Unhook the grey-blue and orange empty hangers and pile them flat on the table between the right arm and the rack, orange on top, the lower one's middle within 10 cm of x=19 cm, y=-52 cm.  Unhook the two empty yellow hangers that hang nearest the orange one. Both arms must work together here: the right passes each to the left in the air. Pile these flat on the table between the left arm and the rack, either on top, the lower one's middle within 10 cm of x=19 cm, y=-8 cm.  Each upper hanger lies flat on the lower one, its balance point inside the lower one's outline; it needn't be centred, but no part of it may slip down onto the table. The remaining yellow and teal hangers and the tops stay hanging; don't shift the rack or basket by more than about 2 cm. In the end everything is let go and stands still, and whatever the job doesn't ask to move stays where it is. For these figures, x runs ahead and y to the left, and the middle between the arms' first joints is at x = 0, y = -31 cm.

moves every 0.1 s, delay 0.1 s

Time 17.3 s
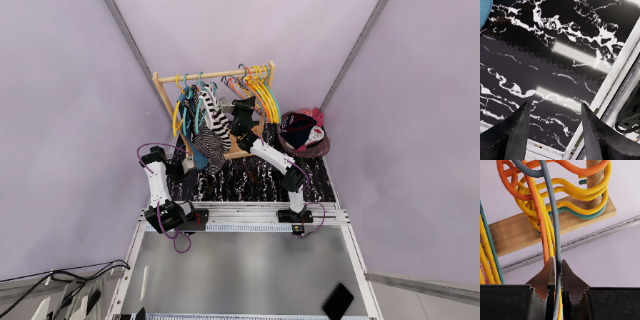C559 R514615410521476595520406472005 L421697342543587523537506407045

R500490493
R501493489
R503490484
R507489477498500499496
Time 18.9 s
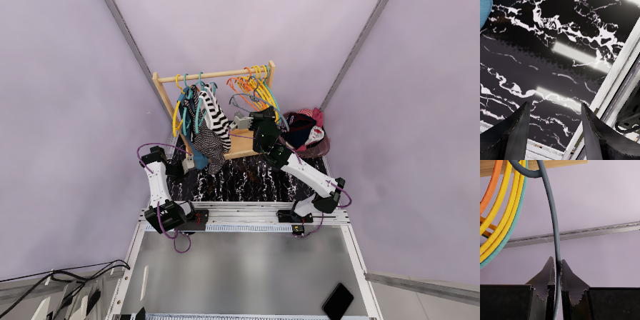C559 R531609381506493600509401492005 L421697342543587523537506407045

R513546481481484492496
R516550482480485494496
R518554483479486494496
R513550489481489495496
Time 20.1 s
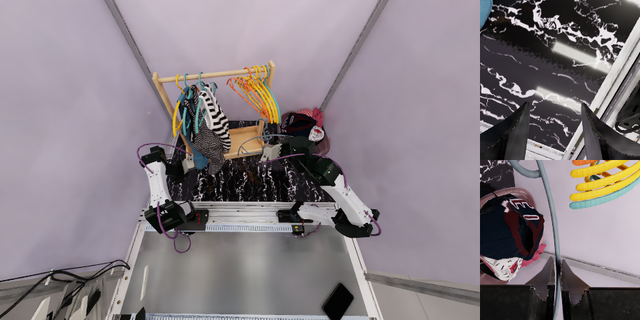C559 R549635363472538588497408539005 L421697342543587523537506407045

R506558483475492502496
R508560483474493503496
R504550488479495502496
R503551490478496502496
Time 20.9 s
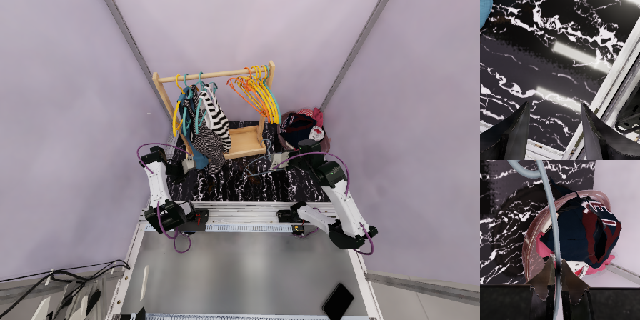C559 R558658357466565568500428569005 L421697342543587523537506407045

R508555497478498504496
R513559498476500504496
R510560497476498505496
R509558497476497507496
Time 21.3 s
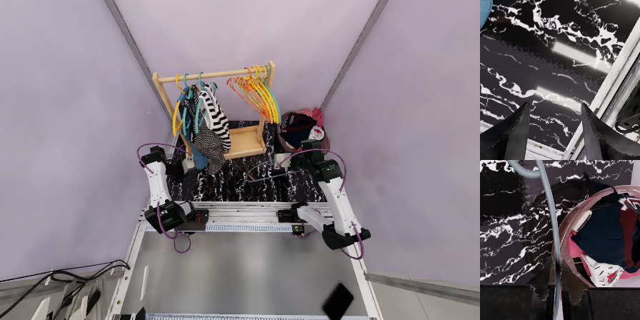C559 R563670356466575557505441581005 L421697342543587523537506407045

R502544496482496506496
R503544495483496508496
R504545493483497509496
R503541493484497509496
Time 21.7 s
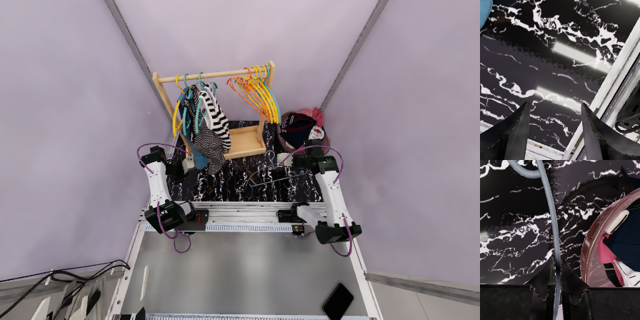C559 R567680357464581547508453588005 L421697342543587523537506407045

R507545492483499510496
R505546491483498512496
R503542490485498512496
R505545488484500513496
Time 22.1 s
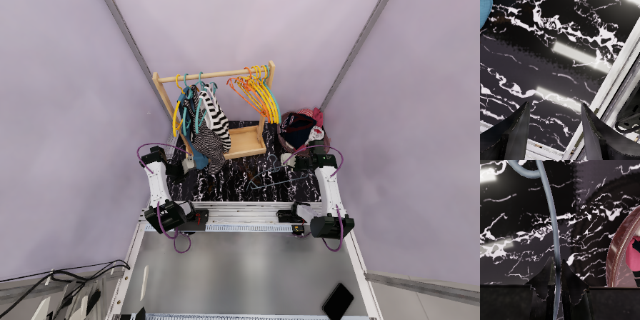C559 R572691356458583537515466593005 L421697342543587523537506407045

R503545486485499515496
R503543486486500515496
R503546484486501516496
R500547483487501517496
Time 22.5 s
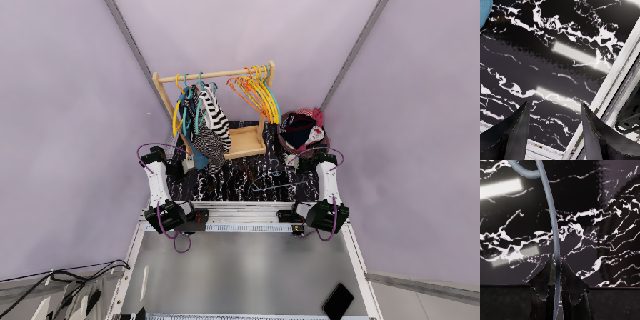C559 R577702355452583529521479595005 L421697342543587523537506407045

R499544483488501517496
R499546484490502517496
R497545485492503517496
R495541485493503516496
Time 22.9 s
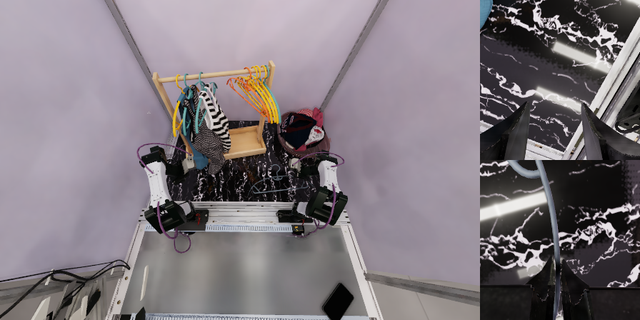C559 R580713351445581522526491596005 L421697342543587523537506407045

R492537488495502513496
R490532491497500511496
R489529492498500509496
R489522492498501509496
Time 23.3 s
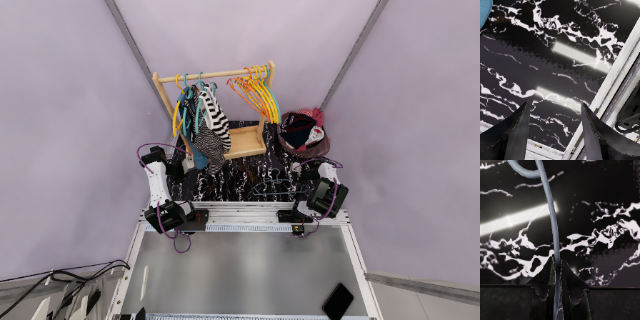C559 R582725349440577521529497596005 L421697342543587523537506407045

R489519493498501508496
R488517492498501508496
R488518491497501508496
R487515490497501508496
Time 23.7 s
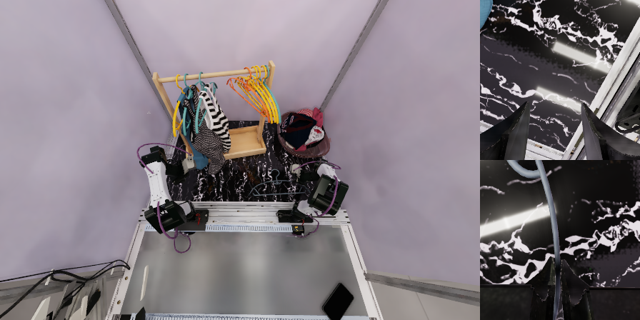C559 R582729350439576522529496596005 L421697342543587523537506407045

R488514490497501508496
R487514490497501508496
R487515488496501508496
R487516488495501508496
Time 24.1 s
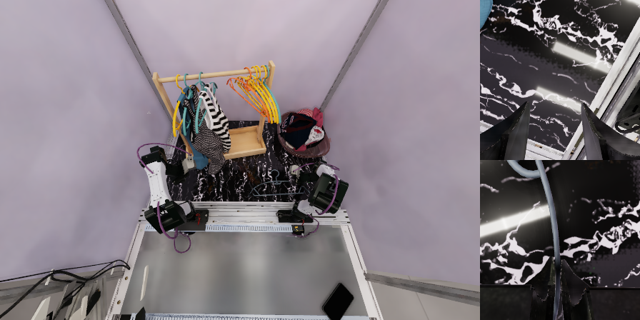C559 R583732350439576522529495596005 L421697342543587523537506407045

R487512488496501508496
R488510488496501507496
R488508488496501506496
R489507488496501506496
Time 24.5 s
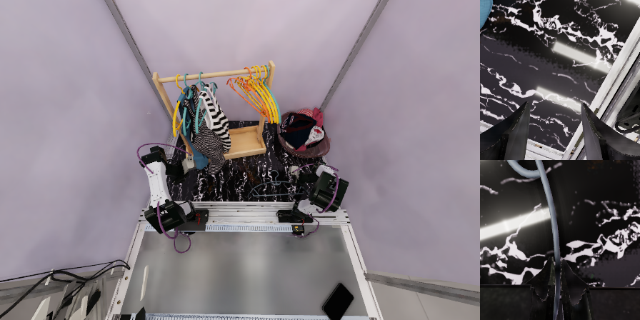C559 R582734350438575522529496596005 L421697342543587523537506407045

R489507488496501506496
R489506488496501506496
R490505489496500506496
R492502493497500505496
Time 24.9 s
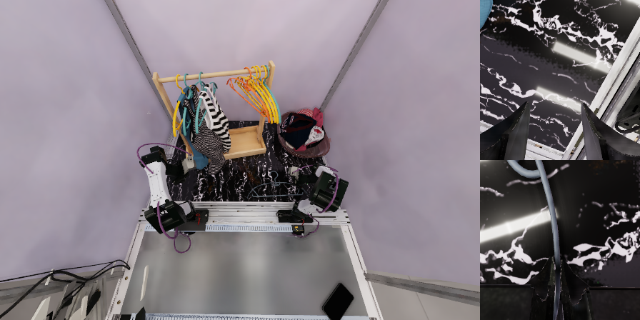C559 R581735349437575521530498595005 L421697342543587523537506407045

R494501495498500504496
R495501495497500503496
R496501495497500502496
R497501495
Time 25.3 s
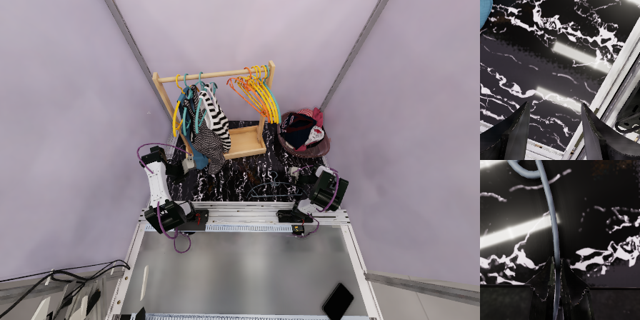C559 R580735349435573522530498595005 L421697342543587523537506407045

R497501495
R498501495
R499501495
R499501495
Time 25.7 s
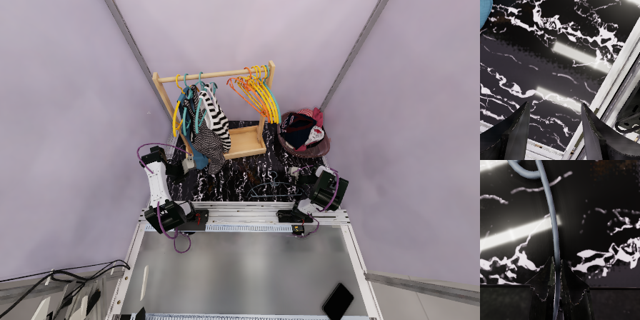C559 R580735348434572522530499595005 L421697342543587523537506407045

R500501496
R501501497
R502501498
R502501499
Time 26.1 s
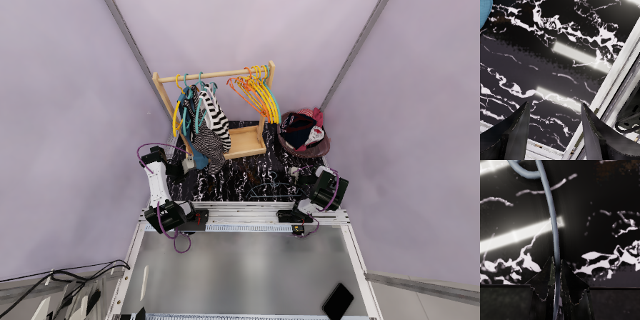C559 R579735348433572521530500595005 L421697342543587523537506407045

R502501499
R502501500
R502501500
R502501500
R503501500
R503501500
R502501500
R502501500500500498514
R502501500500500498512
R503501500500500498510
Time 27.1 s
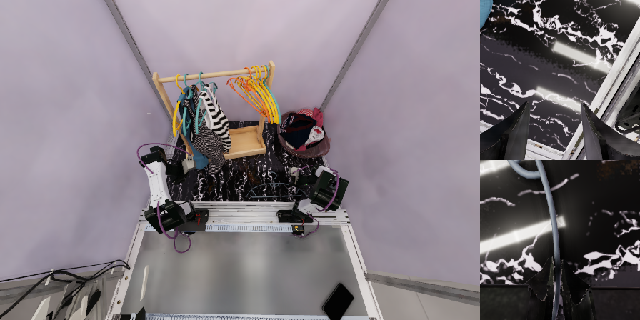C559 R579736347434572520530502595011 L421697342543587523537506407045

R501498504
R501497505
R501497505
R501487505
R501477506
R501461510506497498528
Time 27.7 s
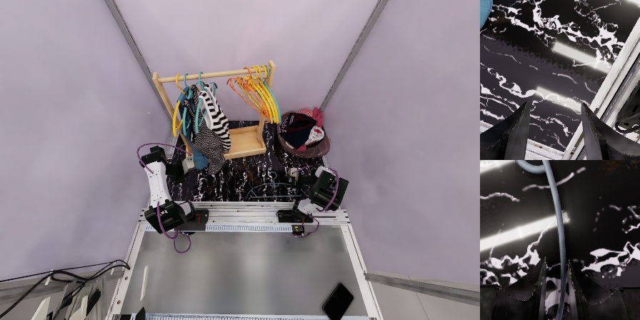C559 R579736346434573519531503595016 L421697342543587523537506407045

R501449515508495496528
R498453520512490493520
R494461523514487491500
R491471525516484489500
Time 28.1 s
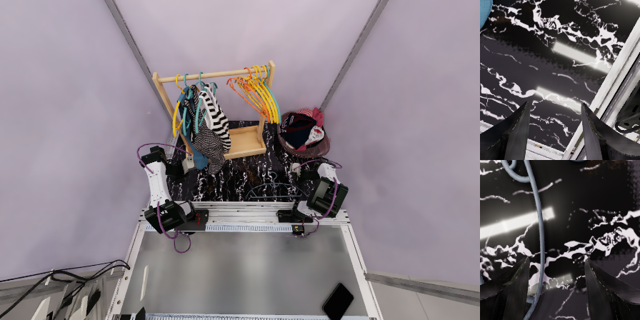C559 R581725350438575522528495596044 L421697342543587523537506407045

R492474529518484487500
R493472535521483486500
R494471541524483485500
R493470545526484484500
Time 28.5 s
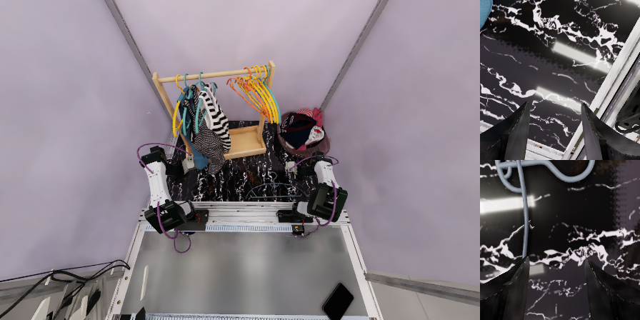C559 R577718354442579520512483598044 L421697342543587523537506407045

R492469548527484484500
R489466549528484484500
R488463552529485484500
R484461553530486484500
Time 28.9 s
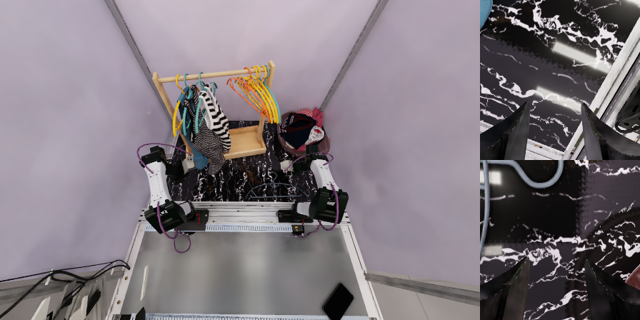C559 R573713363449583525492467594044 L421697342543587523537506407045

R481459553531486484500
R477455554533487485500
R475451555534488486500
R471447556535490486500
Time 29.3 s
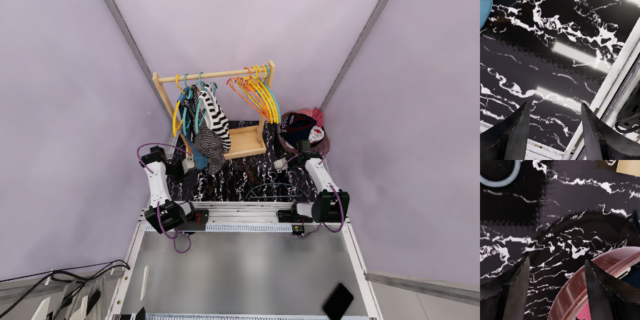C559 R567708372457584533473453584044 L421697342543587523537506407045

R468443556536491487500
R463439555538493488500
R474449545530496492500
R472448544530497493500
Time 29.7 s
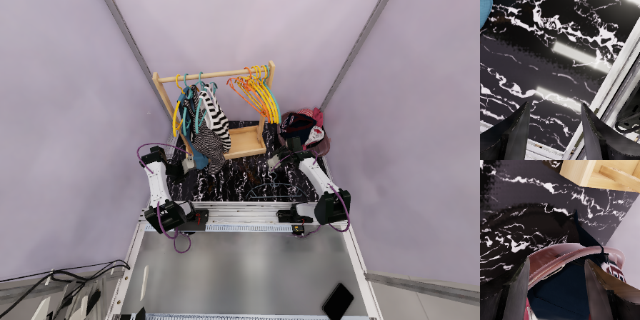C559 R556698384464579550454438564044 L421697342543587523537506407045

R467444544532498494500
R455437545536498494500
R461444537530498497500
R462436536532501499500
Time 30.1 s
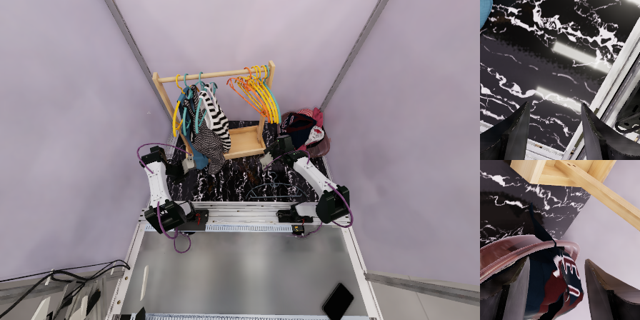C559 R548692390467572561447433551044 L421697342543587523537506407045

R461430535534504500500
R468437530530504501500
R459431524532504504500
R462425522534507506500
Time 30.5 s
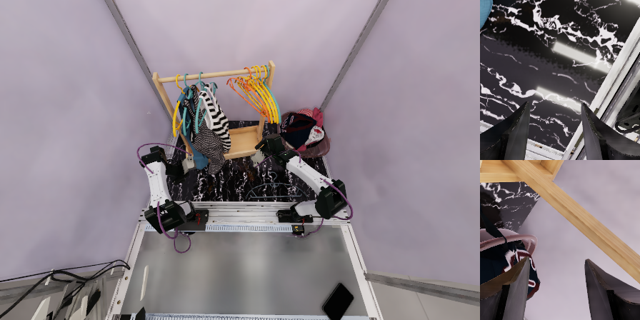C559 R534682396469559574442426535044 L421697342543587523537506407045

R470431520529507507500
R467425516530508510500
R472420513531510513500
R479430512527509512500
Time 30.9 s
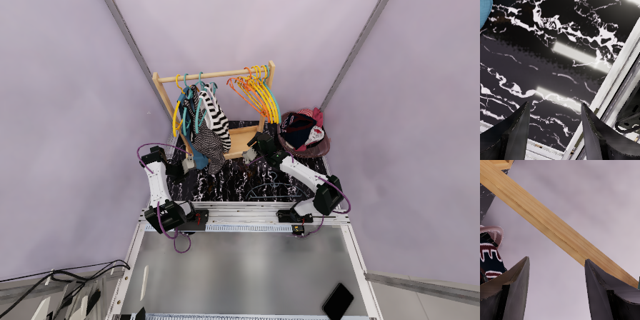C559 R525674398471546584443422523044 L421697342543587523537506407045

R478429506526510517500
R482428504525513520500
R483425501525515525500
R483425498525515530500
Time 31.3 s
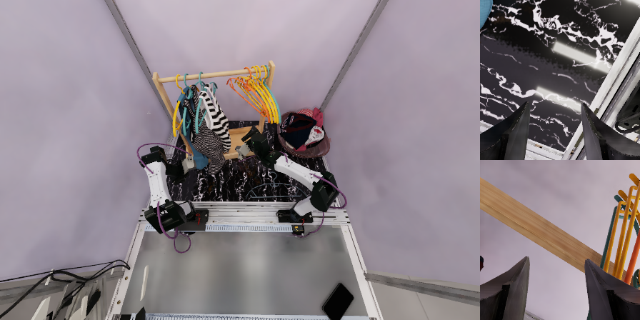C559 R517660400476527593450414512044 L421697342543587523537506407045

R493430497522516533500
R499434497521517534500
R504438497519517535500
R506442495518516536500
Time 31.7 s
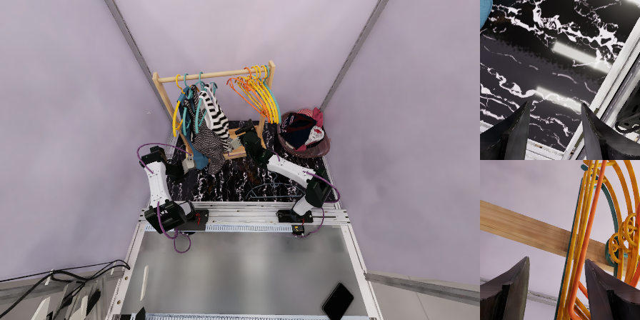C559 R512648400485509598468405504044 L421697342543587523537506407045

R508447495517516537500
R510450494517515537500
R512453495516514537500
R513456494515513537500
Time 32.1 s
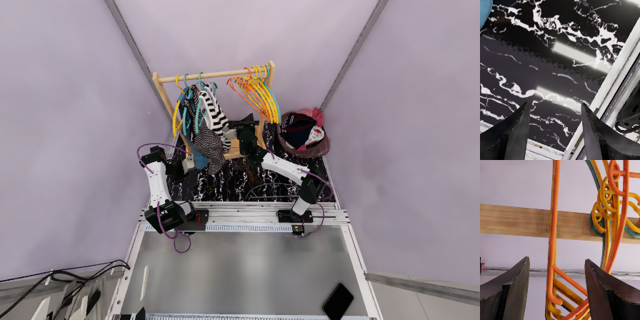C559 R512638400498496600491400496044 L421697342543587523537506407045

R515457496515513537500
R516458496515512537500
R515464497515511534500
R514469498513510531500
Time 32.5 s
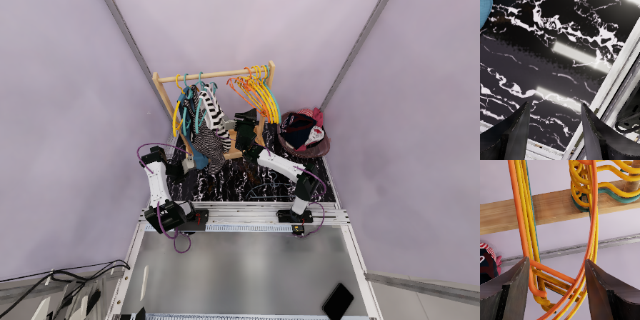C559 R515630401511488599512402487044 L421697342543587523537506407045

R511476498511507523500
R508481498509504517500
R507486497507502512500
R505487497507500511500
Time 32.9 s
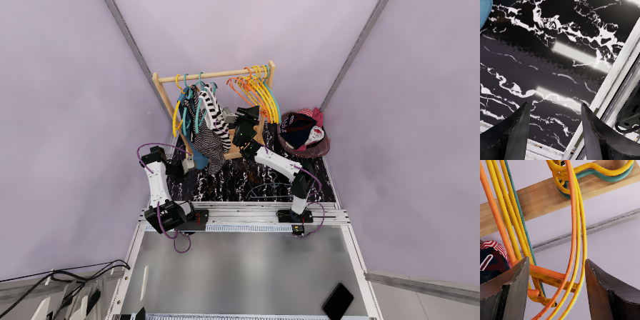C559 R517625401522485596528406478044 L421697342543587523537506407045

R503487497506500510500
R503487498506500509500
R502488498506500508500
R502490498505500506500
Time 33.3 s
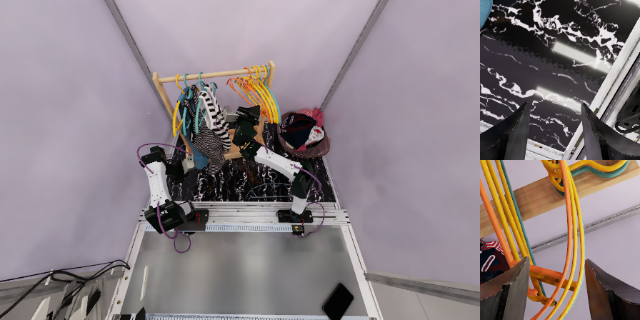C559 R518624400524483596532408476044 L421697342543587523537506407045

R501495499503500504500
hold
hold
hold
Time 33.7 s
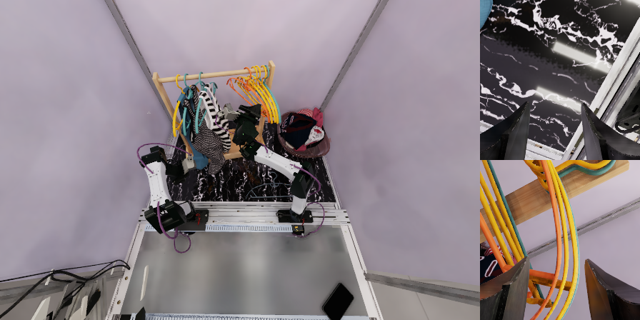C559 R518622400525481595537411473044 L421697342543587523537506407045

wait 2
R500499505499501495500
R501498511499502492500
R501496517499502488500
R502495520498503485500
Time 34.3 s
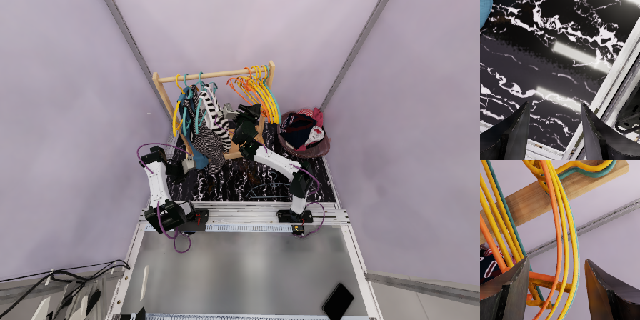C559 R518622401525481595535411472044 L421697342543587523537506407045

R502495517499502487500
R500493515499500489500
R498494513499499490500
R498494513499498491500
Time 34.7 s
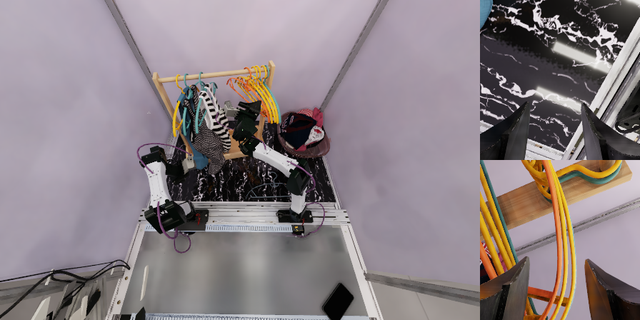C559 R520622405528480594527408472044 L421697342543587523537506407045

R498496511499498491500
R498498512499498492500
R497499512499498493500
R497499513499498493500
